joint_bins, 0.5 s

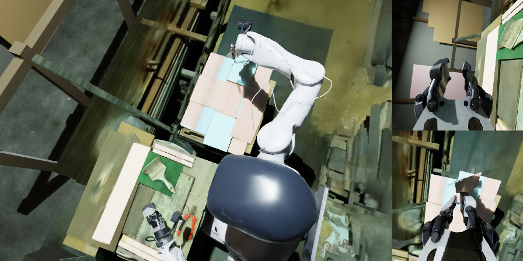R joints -22 15 12 -81 32 51 28, 250 -795 236, 12 -55 -83, -98 -21 0, 8. L joints 68 -20 -26 -112 121 35 0, 387 161 240, 73 -69 0, -12 -13 -98, 29. Camera 214 18 1296, 9 -25 -96, -93 -36 0

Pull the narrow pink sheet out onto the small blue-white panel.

127 128 129 128 129 128 127 0 128 128 128 128 128 128 128 64
